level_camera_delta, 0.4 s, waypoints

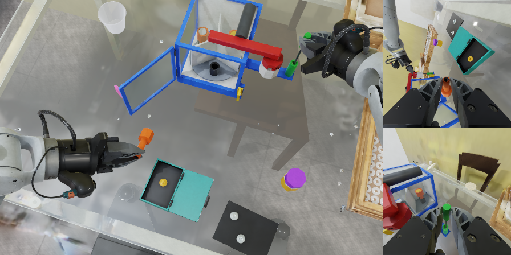R 246 679 440, -40 53 75, 89 0 47, 14. L -111 728 204, 86 48 18, -43 86 -26, 14. Camera 834, 0 94 34, 100 0 0

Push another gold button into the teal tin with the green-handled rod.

R500473500500500500486 L507502496483498503486
